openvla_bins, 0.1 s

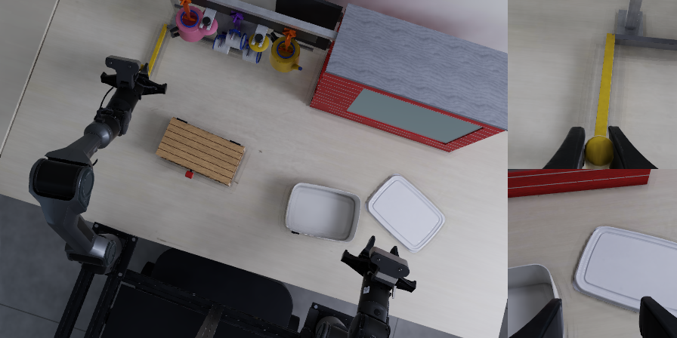R 289 176 1039, 32 -61 72, 91 41 -5, 48. L -289 -264 1202, 15 -71 68, 98 18 -2, 16. Camera 1232, 0 -12 -99

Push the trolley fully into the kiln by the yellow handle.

128 128 128 128 128 128 120 134 130 128 129 129 132 23
